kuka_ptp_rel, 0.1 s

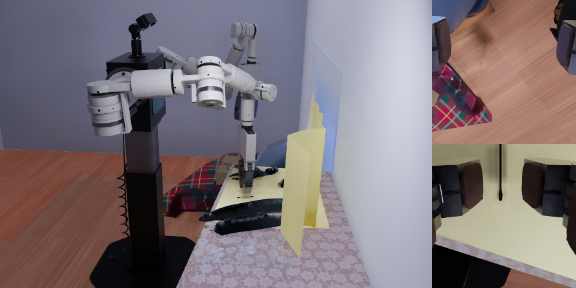R joints 4 94 146 57 -66 64 38, 469 -85 43, 0 0 -100, 24 -97 0, 40. L joints -149 -74 113 -106 -69 148 -23, 443 432 218, -8 -4 -100, -64 -77 8, 102. Camera 523 -1774 866, -10 93 -34, 99 11 0

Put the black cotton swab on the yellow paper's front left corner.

R: PTP_REL {A1 -0.76, A2 0.15, A3 -0.33, A4 -0.41, A5 -0.22, A6 -0.55, A7 -0.09}
R: GRIP(39.7)
